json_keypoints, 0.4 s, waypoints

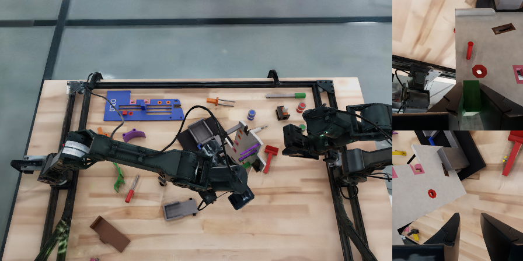R 9 -236 219, 2 58 -82, -3 -82 -58, 19. L -28 -100 191, 36 -61 -71, 86 51 0, 12. Camera -310 11 1041, 43 1 -90, 0 -100 -1
{"right": {"points": [6.9, -305.5, 316.7, 10.0, -220.3, 230.0, 8.8, -252.1, 207.5]}, "left": {"points": [-71.2, -27.7, 276.3, -14.7, -92.2, 190.9, -42.1, -108.5, 191.0]}}

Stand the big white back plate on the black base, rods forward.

{"right": {"points": [7.0, -305.6, 316.8, 10.2, -220.0, 230.4, 8.9, -252.3, 207.5]}, "left": {"points": [-70.9, -27.5, 268.5, -19.7, -95.3, 183.1, -36.9, -105.4, 183.1]}}
